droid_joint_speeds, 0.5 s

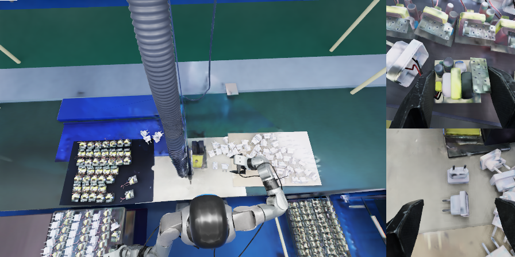R joints -19 -66 13 -3 27 15 73, 250 -171 107, 11 70 -70, 99 -17 -1, 69. L joints 33 20 51 41 -66 0 5, -157 496 -63, -11 78 -62, 99 17 4, 46. Camera 67 52 1064, 39 -3 -92, -6 -100 0

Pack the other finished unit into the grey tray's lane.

[0.00, 0.00, 0.00, 0.00, 0.00, 0.00, 0.00, 0.15, -0.02, 0.02, 0.00, 0.05, 0.01, 0.00, -0.03, 0.99]
